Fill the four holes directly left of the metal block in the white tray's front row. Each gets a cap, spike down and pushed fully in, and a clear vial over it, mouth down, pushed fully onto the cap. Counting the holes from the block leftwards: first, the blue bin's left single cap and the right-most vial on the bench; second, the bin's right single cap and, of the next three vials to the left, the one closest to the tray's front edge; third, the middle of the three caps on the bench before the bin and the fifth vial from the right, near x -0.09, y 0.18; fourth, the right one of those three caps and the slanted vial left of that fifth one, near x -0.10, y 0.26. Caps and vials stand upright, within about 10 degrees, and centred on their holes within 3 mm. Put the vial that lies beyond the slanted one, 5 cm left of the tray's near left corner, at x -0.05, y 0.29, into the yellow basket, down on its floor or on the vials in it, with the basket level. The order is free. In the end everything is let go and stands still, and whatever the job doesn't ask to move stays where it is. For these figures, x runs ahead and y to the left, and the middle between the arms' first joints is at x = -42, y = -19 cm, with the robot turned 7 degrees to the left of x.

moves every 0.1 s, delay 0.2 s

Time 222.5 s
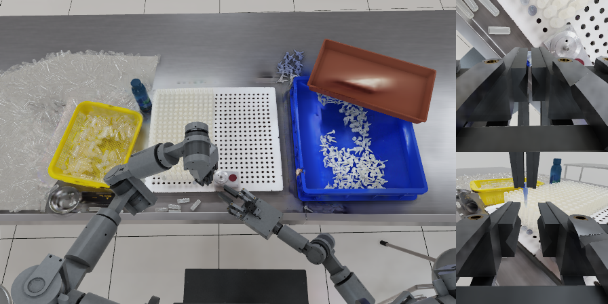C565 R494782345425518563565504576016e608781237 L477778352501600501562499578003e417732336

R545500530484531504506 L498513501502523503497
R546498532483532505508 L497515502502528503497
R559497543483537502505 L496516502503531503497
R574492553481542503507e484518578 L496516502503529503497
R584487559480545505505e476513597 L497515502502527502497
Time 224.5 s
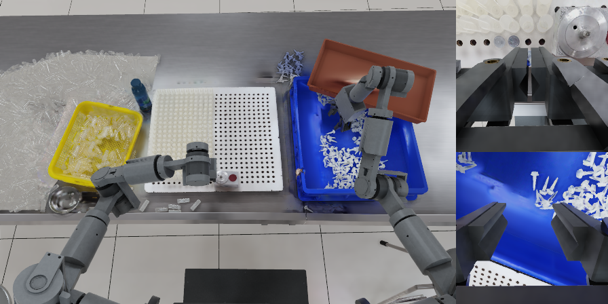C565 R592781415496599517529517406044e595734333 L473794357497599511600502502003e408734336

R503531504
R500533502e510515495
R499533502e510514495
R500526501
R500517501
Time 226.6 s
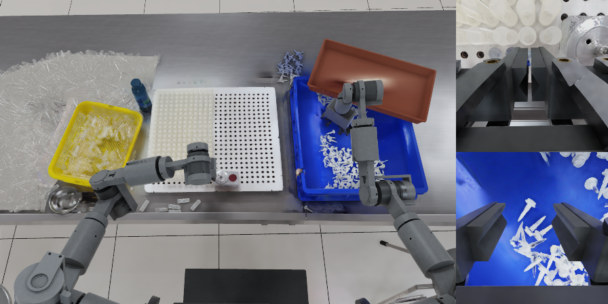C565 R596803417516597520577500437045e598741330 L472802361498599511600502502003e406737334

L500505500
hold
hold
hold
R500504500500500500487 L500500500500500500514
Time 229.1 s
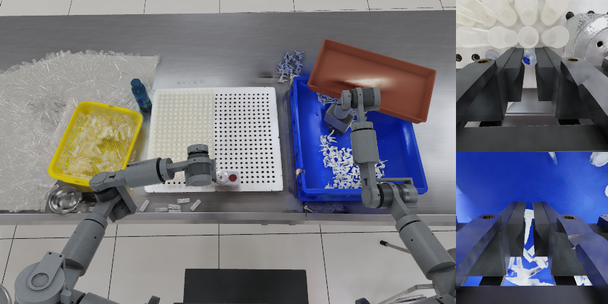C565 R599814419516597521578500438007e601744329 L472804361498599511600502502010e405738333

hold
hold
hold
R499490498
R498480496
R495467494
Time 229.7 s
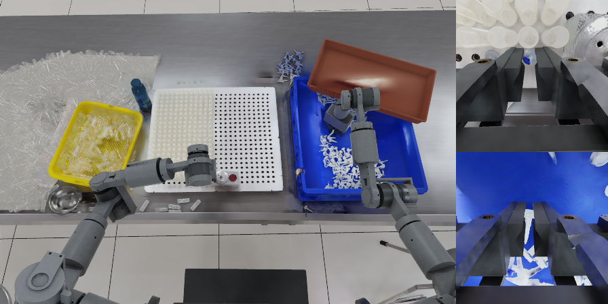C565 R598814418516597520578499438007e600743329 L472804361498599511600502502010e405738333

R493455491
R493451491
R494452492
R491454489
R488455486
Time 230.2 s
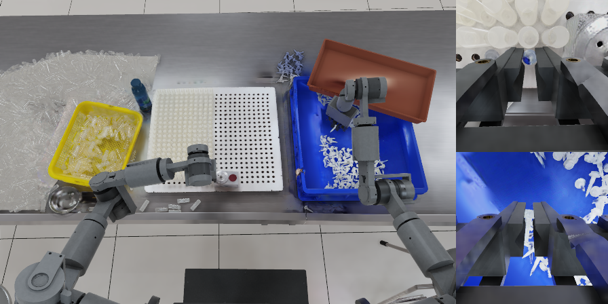C565 R595791414516597520578500438007e597740330 L472804361498599511600502502010e405738333

R479468479500487500494
R471480472500474500494e501514492
R464494464500467500494e503525485
R459504459500463500494
R458508457500463500494
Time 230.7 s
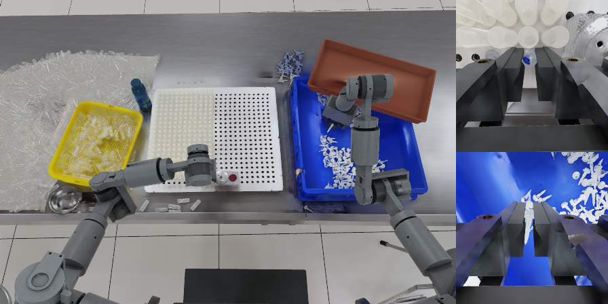C565 R582776401509596525595500468007e594741329 L472804361498599511600502502010e405738333

R457507456500463500494
R457507456499463500494
R457507457499463500494
R457506457500463500494
R457506456500462500494
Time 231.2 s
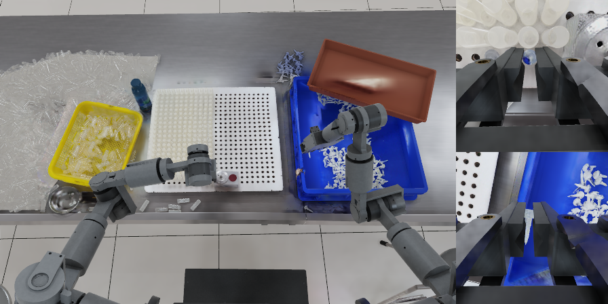C565 R559779378490597524592500540007e593752320 L472804361498599511600502502010e405738333

R457506456500462500494
R457506457500463500494
R459508459500463500494e499502498
R462510461500463500494e501501501
R474518472499474500494
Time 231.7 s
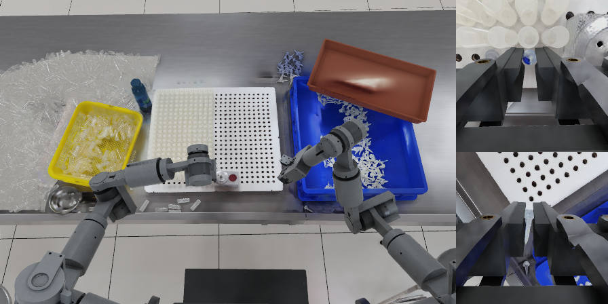C565 R535783353477597511541500591007e590757314 L472804361498599511600502502010e405738333

R483524482499486500494
R490530490500494500494
R495532495
R499533497
R500534499e516513491
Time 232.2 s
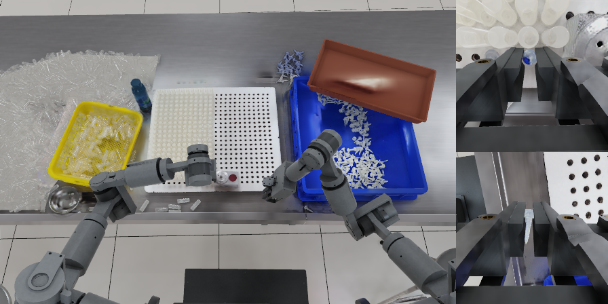C565 R526796345474596504515500599007e592762310 L472804361498599511600502502010e405738333

R501533500e517511493
R501532501
R500524500
R501516499
R501511500
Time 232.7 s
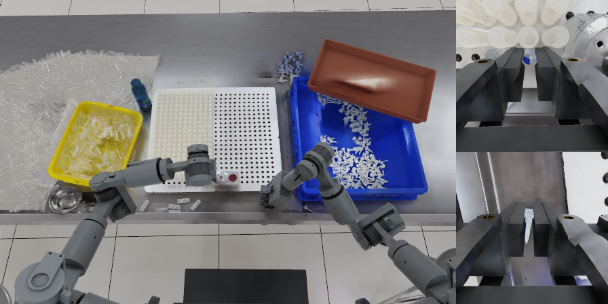C565 R526812344474597504515500599006e598768304 L472804361498599511600502502010e405738333

R500509500
R500505500
hold
hold
hold
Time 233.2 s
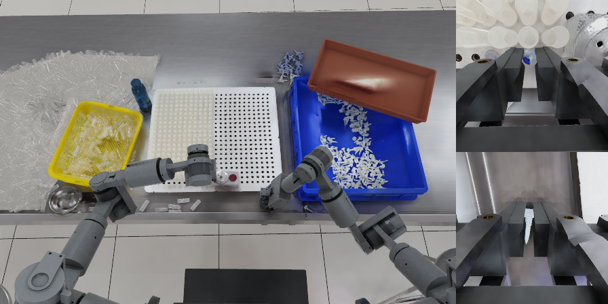C565 R526816344474597504515500599006e599769302 L472804361498599511600502502010e405738333

R500500500500500500514
R500500500500500500512
R500500500500500500511
hold
hold
hold
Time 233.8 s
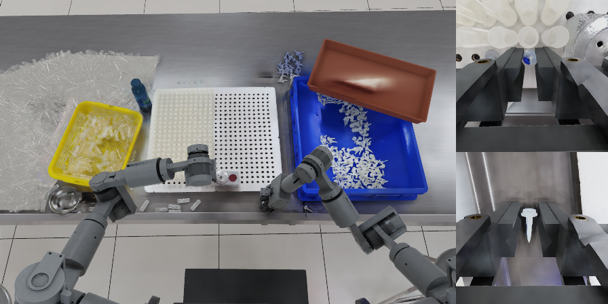C565 R526816344474597504515500599016e599769303 L472804361498599511600502502010e405738333

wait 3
R500491500
R500482500
R501479499500502499500
R502479498499504499500
R503486496497519495510
R505493496495533490510
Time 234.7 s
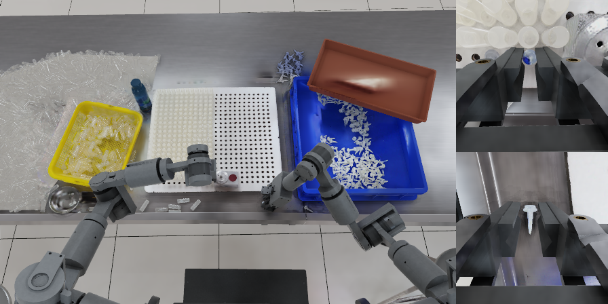C565 R527808344476597504518501598016e596767305 L472804361498599511600502502010e405738333

R504496495496531490513e477489503
R504497494496529492508e482490504
R504498497497519494508
R501498497498510497500
R501499499499506499500
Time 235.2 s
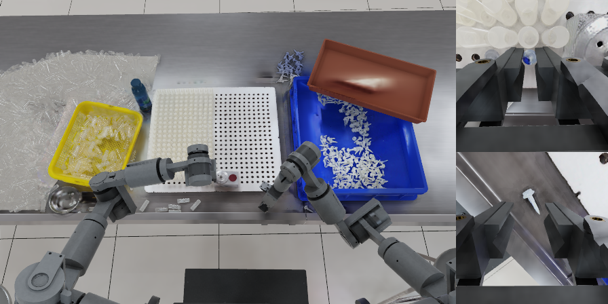C565 R530806342494600505566500575031e586762305 L472804361498599511600502502010e405738333

hold
hold
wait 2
R500500501500491500500
R501500502500483500500
R502500504501476500500
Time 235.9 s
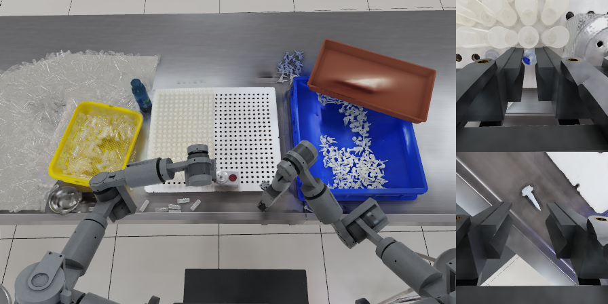C565 R530805341495600504566501575033e586761307 L472804361498599511600502502010e405738333

R502500506501469500500
R502500505500477500500e513493517
R502499503500487500500e509494513
R501500501500494500500
hold
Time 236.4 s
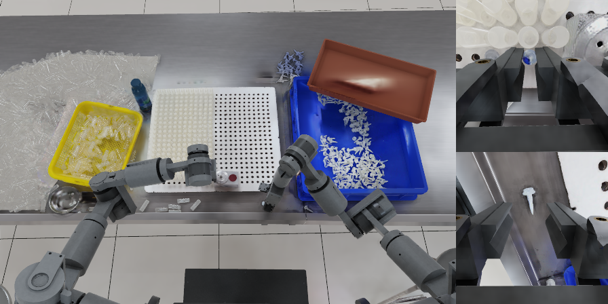C565 R530805343494600502529500596033e590759312 L472804361498599511600502502010e405738333

hold
hold
R500503500500495500489
R500506500500490500489
R500511501500492499487
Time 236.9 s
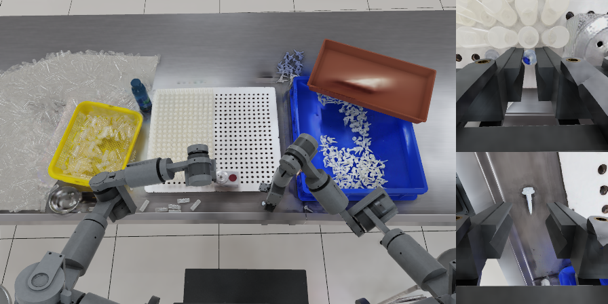C565 R530806343493600502525500597030e591759313 L472804361498599511600502502010e405738333

R500516501500495500500
R500517500
R501518499
R500513500
R500509500
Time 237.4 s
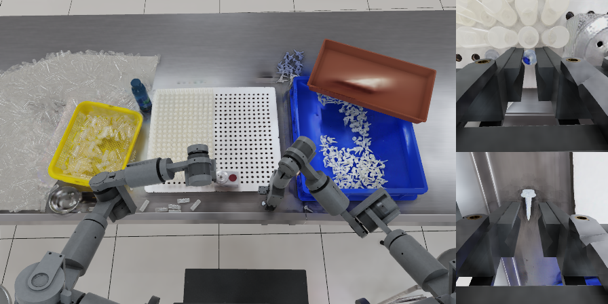C565 R530813344493600501516500599017e594761312 L472804361498599511600502502010e405738333

R499508500
R500507500
R500504500
hold
hold
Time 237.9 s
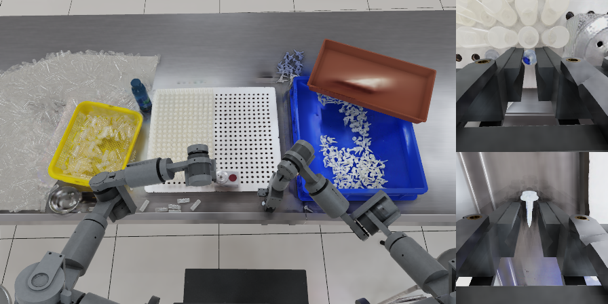C565 R530817344493600501516500599017e595762311 L472804361498599511600502502010e405738333

hold
R500500500500500499483
R500499500500500500483
R501500500500501500492
hold
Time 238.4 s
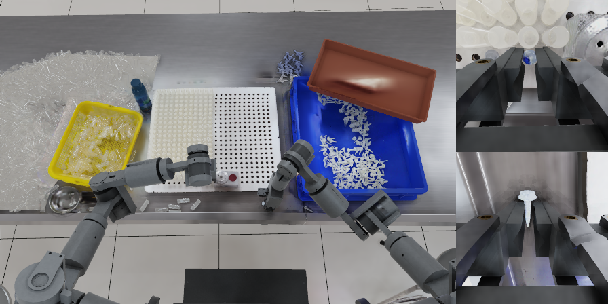C565 R530817344493600501516500599004e594762311 L472804361498599511600502502010e405738334

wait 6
R500489500 L500496500
R501478500 L500492499
R501463500 L501483498
R501451500 L501475498
R500448500 L501472498
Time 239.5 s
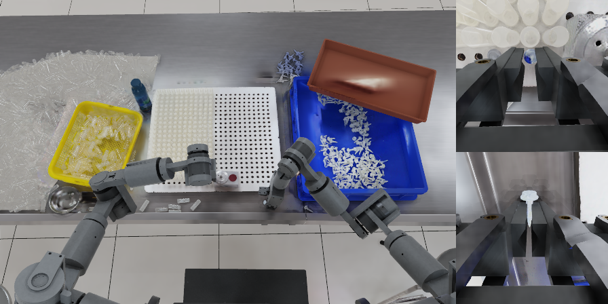C565 R531809344494600501517500599004e592759314 L472801361497599511600503502010e406737334

R501449500 L502472497
R495456500501500501497 L503472495499490499500
R488463500501500502497 L503471494498480499500
R481477499501503515497 L504470492497475498500
R477488499501506527497 L505469491497471497500
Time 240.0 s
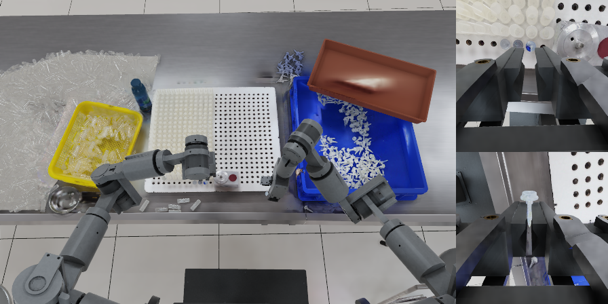C565 R529784344493600502517499599004e588752318 L473786359496600509598502518010e410731337

R474498498497504531497 L505469491498471497507
R468502498494501533497 L505469491498472497507e519495500
R467504497496501533497 L504475493497476498507e516496500
R465505497500501533497e530541446 L504480493498480498500
R468505497507505530497e528541430 L503488495499485498500
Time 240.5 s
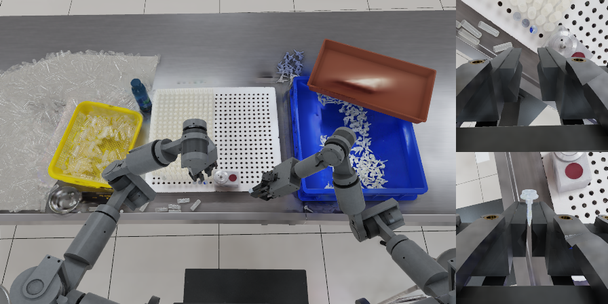C565 R512781343438579500518515597004e597766302 L475770354499600502574499567016e418728338

R470504498512511528497 L503495498499489499500
R473504499514517524497 L503500499499493499500
R476505499513521521497 L503504499e496497502
R480504500512524518497e507502408 L504510500e494499501
R482502501511526516497e508496427 L503515501
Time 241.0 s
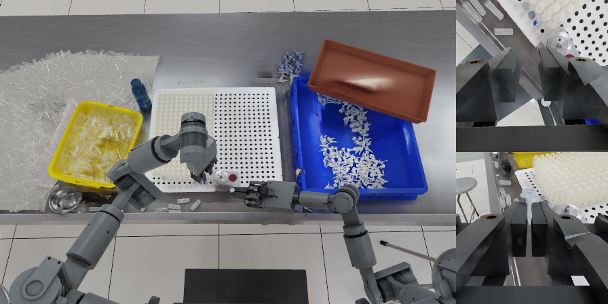C565 R496782344412535532535502594004e606782261 L477768352501600500560499580017e421727338

R481502503508518510497 L502512501
R479503505503511506497 L501508501
R475499513502505503497 L501503500
R471497517e484502527
R478496516e490502527
